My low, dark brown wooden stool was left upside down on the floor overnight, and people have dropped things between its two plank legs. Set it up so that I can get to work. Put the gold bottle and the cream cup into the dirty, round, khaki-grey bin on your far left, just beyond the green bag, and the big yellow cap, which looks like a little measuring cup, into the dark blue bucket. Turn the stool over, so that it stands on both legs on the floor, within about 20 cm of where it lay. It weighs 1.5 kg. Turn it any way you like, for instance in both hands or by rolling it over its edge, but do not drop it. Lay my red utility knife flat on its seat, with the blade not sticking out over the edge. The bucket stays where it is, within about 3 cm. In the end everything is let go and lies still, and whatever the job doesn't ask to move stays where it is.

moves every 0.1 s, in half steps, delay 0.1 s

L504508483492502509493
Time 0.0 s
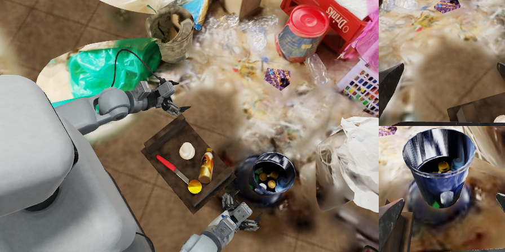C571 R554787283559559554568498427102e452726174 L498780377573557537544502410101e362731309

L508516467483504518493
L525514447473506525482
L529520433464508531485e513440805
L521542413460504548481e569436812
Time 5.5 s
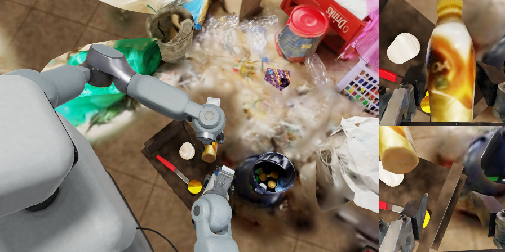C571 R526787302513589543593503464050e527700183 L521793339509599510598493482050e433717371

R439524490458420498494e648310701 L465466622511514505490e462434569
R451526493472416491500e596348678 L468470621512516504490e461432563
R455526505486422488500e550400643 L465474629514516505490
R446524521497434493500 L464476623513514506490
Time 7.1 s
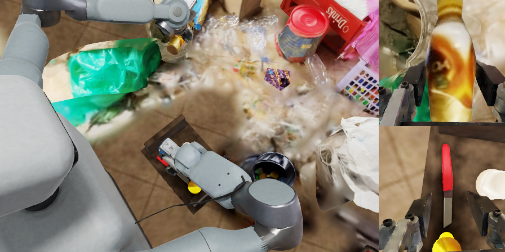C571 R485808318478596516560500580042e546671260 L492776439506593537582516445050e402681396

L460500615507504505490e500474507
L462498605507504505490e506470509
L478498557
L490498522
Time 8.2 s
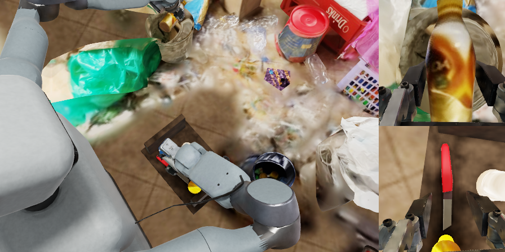C571 R484813318477596517560500580042e544675261 L485779463506591541579521442050e403678397

R481594516e465592508 L473592518
R487580515e469584496 L470586518e525518495
R487562513 L468582519e525516495
R490542515 L469568520
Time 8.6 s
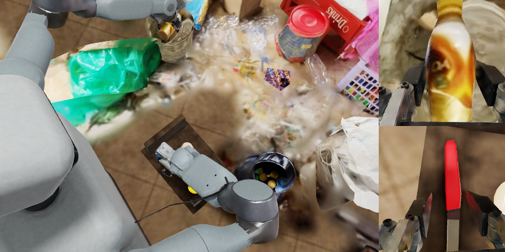C571 R480829320477596516560501580042e538690263 L482797465506591540579520442050e408683396

R492534512 L473560518
R498520506e490530486 L477550513
R499506502e498524479 L480540511
L488522506
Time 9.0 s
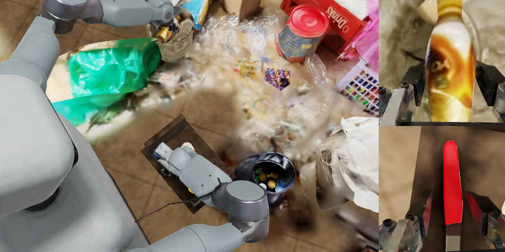C571 R478835322478596516559500580042e535696263 L478807468506591541579521442050e412687395

L493508503
hold
hold
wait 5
R500500500500500500465 L500500500500500500514
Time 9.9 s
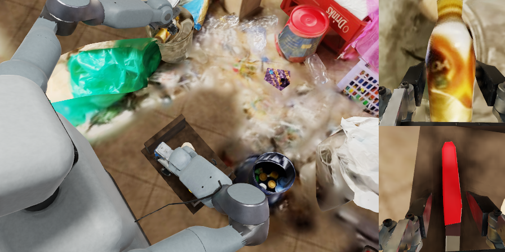C571 R478835322478596516560500580042e535697261 L477809469505591541579521442050e413688394

R500500500500500500465 L500500500500500500514
R500500500500500500475 L500500500500500500511
R500500500500500500487
R500500500500500500487
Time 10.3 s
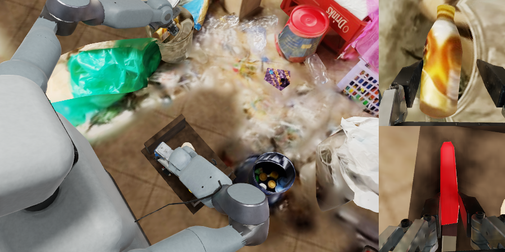C571 R478835322478596516560500580020e535697261 L477809469505591541579521442062e413688394

R500500500500500500487
hold
R492464497 L502470482
R482426495 L506438463
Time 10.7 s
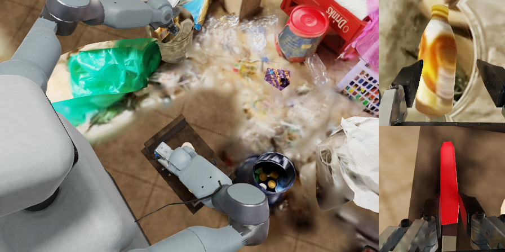C571 R478834321478596516560501580020e536696261 L476809468505591541579522443062e412688394

R473396501 L518412449
R468386500 L528406439
R470382494 L531414417
R472382491 L531424398
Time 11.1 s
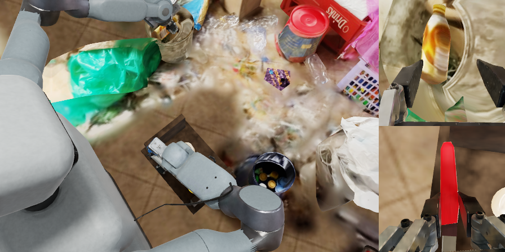C571 R474815320478596516561501579020e542687258 L477793459503591541580523444062e402680397

R509402465 L533444375498504496500
R545424441 L533456367496504495500
R583462421e539404437 L528482361493504495507
R591488414e529408440 L523504361492504494507
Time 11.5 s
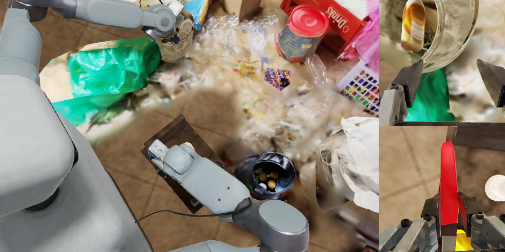C571 R479798311477596517560501580020e549674247 L482782436505591540580520444063e396677397

R607502408 L517520359491504496510
R607502408 L515524358491502496507
R603500410 L516526356489502495506
R604500412 L514526359489502498500
